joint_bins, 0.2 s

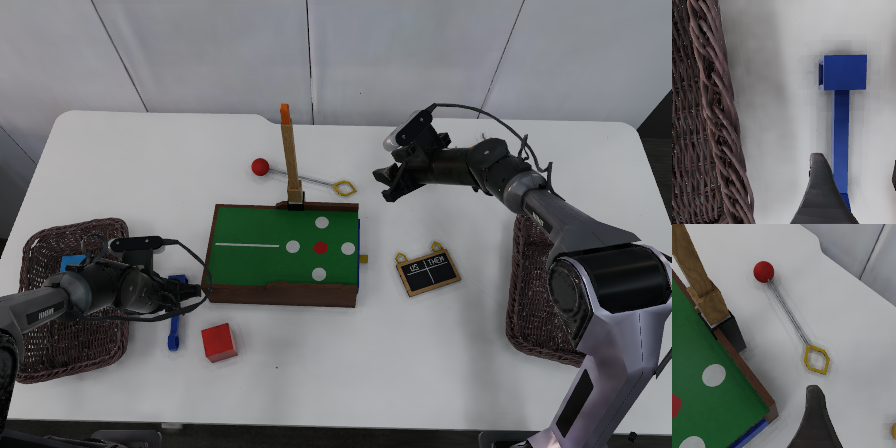R joints 10 112 -77 58 31 -83, 480 -119 189, 48 56 -67, 75 -66 -1, 49. L joints -7 94 -32 8 19 -19, 267 285 82, 23 3 -97, 9 -100 -1, 40. Camera -20 -15 884, 48 -1 -88, -1 -100 1

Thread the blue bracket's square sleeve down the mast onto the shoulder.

128 128 128 128 128 128 128 128 129 128 128 127 128 103
